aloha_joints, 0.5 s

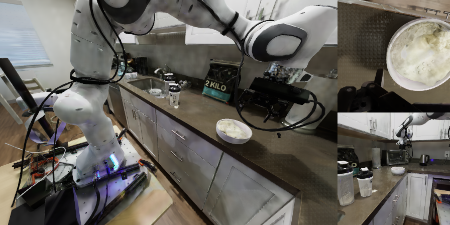R joints -28 23 -16 -91 16 110 -58, 517 -408 363, 6 14 -99, -18 98 13, 88. Camera -26 -493 628, 56 65 -51, 76 -65 1
[-0.495, 0.408, -0.272, -1.589, 0.276, 1.923, -1.011, 1.00]

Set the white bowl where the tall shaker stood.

done
